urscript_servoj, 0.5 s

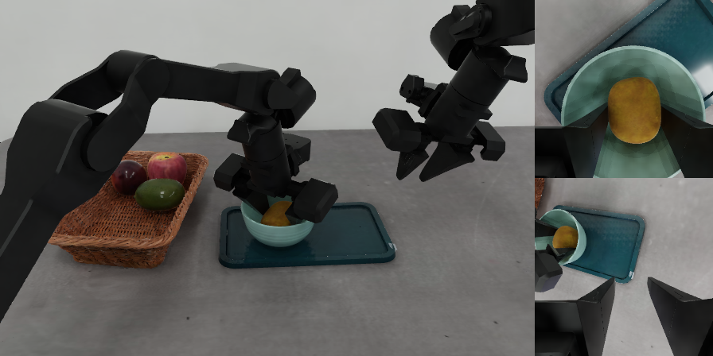R joints 6 105 89 -56 -15 -4, 401 -214 132, 25 29 -92, 25 -94 -23, 37. L joints -37 139 120 -53 -1 0, 434 -24 41, 25 -18 -95, -61 -79 -1, 50. Camera -210 29 458, 88 -5 -47, -5 -100 0
servoj([0.1124, 1.8387, 1.5474, -0.9860, -0.2651, -0.0736]) # right
rq_move(146) # right
servoj([-0.6487, 2.4223, 2.0901, -0.9186, -0.0088, 0.0049]) # left
rq_move(108) # left

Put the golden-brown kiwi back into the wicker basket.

servoj([-0.6465, 2.3496, 2.1252, -0.9960, -0.0050, 0.0059]) # left
rq_move(148) # left
